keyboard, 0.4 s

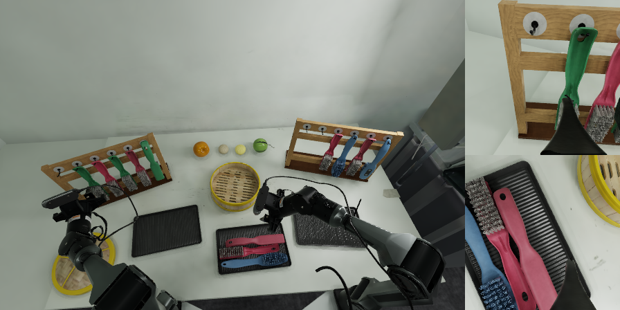R 98 766 340, -39 89 22, 32 -9 94, 38. L -511 668 373, -45 29 85, 89 1 46, 39. Camera 926, -2 79 62, 100 2 0

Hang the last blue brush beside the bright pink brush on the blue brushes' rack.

R> a37 f20 s18 k3 q9 l7
